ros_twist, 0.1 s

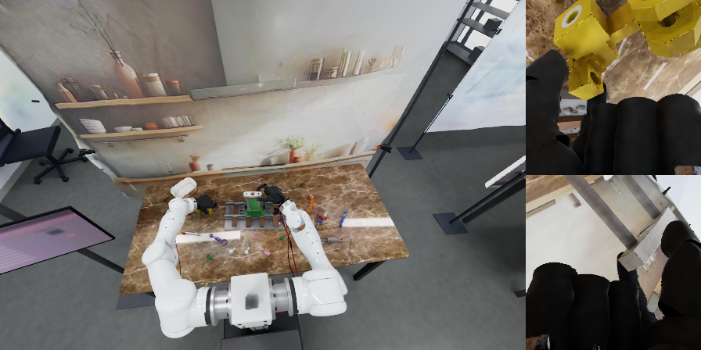R 515 -54 292, 9 100 0, -100 9 -1, 38, tips 0 -116 211, 11 -169 195, -24 -127 100, -12 -128 91, 9 -120 81. L 583 257 69, -8 -9 -99, 79 -62 -1, 35, tips -29 122 204, -16 160 197, -28 125 101, -16 123 93, 2 118 87. Camera -116 -40 1262, 62 -4 -79, -9 -100 -2

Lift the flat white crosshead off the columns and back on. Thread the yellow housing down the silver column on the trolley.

right_twist: {linear: {x: 0.000, y: 0.000, z: 0.000}, angular: {x: 0.00, y: 0.00, z: 0.00}}
right_gripper: {position: 0.036}
right_thumb: {thumb_x: 0.000, thumb_y: 0.000, thumb_z: 0.000}
right_index: {index_x: 0.000, index_y: 0.000, index_z: 0.000}
right_middle: {middle_x: 0.000, middle_y: 0.000, middle_z: 0.000}
right_ring: {ring_x: 0.000, ring_y: 0.000, ring_z: 0.000}
right_little: {little_x: 0.000, little_y: 0.000, little_z: 0.000}
left_twist: {linear: {x: 0.000, y: 0.000, z: 0.000}, angular: {x: 0.00, y: 0.00, z: 0.00}}
left_gripper: {position: 0.032}
left_thumb: {thumb_x: 0.000, thumb_y: 0.000, thumb_z: 0.000}
left_index: {index_x: 0.000, index_y: 0.000, index_z: 0.000}
left_middle: {middle_x: 0.000, middle_y: 0.000, middle_z: 0.000}
left_ring: {ring_x: 0.000, ring_y: 0.000, ring_z: 0.000}
left_little: {little_x: 0.000, little_y: 0.000, little_z: 0.000}
